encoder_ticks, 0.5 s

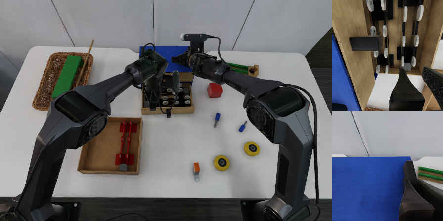R joints 26 126 -92 -65 23 77, 563 -119 147, 77 2 -64, 3 -100 0, 14. L joints -37 135 -112 8 66 50, 410 31 88, 14 4 -99, -99 -1 -14, 36. Camera 0 10 733, 47 -4 -88, -2 -100 3
2341,3484,998,1304,2306,2928,14,1629,3588,775,2136,2796,2618,36

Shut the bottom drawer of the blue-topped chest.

2341,3484,998,1304,2306,2928,0,1415,3495,971,2417,2691,2559,35
